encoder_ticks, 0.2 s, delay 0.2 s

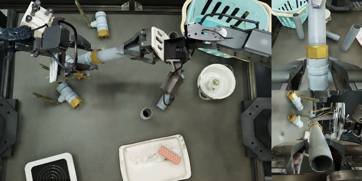R joints -31 1 22 75 29 179, 186 15 236, -2 89 -45, -3 45 89, 37. L joints 43 -10 41 -77 39 104, 186 98 180, -1 -85 -53, -100 1 0, 37. Camera 15 -5 734, 15 -2 -99, 1 -100 2
1695,2059,2300,2898,2376,4086,37,2541,1930,2518,1177,2487,3230,37

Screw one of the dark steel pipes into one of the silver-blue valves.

1692,2060,2306,2911,2377,4070,59,2545,1930,2516,1174,2488,3230,0
